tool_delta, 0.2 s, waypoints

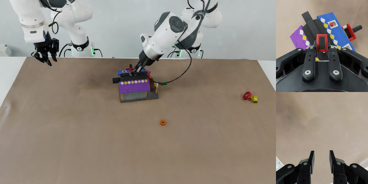R -390 601 626, -1 100 0, -50 -1 -87, 32. L 0 673 637, -45 88 13, 35 4 94, 23. Camera 853, 2 80 60, 100 -3 0

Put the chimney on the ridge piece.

R500500500500500500499 L499502501509498482477
